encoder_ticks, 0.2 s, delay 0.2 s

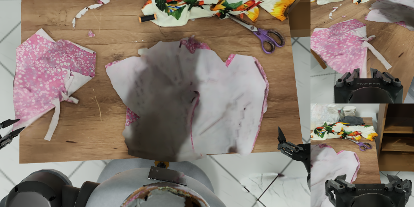R joints -121 72 72 134 20 -32 -39, 296 -346 134, 77 22 -60, 27 -96 0, 102. L joints 142 -59 -82 -103 -25 -6 61, 153 459 47, 55 -45 -70, -64 -77 0, 28. Camera 93 24 1225, 17 3 -98, 19 -98 0
671,2866,2865,3573,2272,1679,1608,102,3668,1378,1114,878,1763,1975,2742,28

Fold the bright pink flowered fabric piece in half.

671,2866,2865,3573,2272,1679,1608,102,3671,1384,1115,896,1770,1956,2752,27
